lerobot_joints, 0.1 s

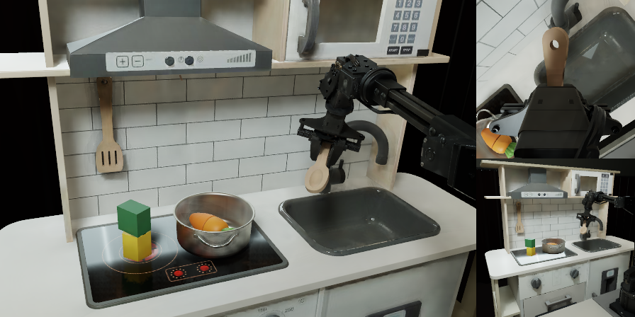R joints -10 7 -13 -4 75 33, 375 -79 179, 34 -11 -93, -66 -73 -15, 16. Camera -171 353 449, 82 -42 -39, -44 -90 4
{"j1.pos": -10.2, "j2.pos": 7.0, "j3.pos": -12.9, "j4.pos": -3.8, "j5.pos": 74.8, "j6.pos": 33.1, "grip.pos": 32}

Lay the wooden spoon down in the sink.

{"j1.pos": -16.3, "j2.pos": 12.9, "j3.pos": -18.6, "j4.pos": -0.3, "j5.pos": 83.0, "j6.pos": 31.6, "grip.pos": 4}
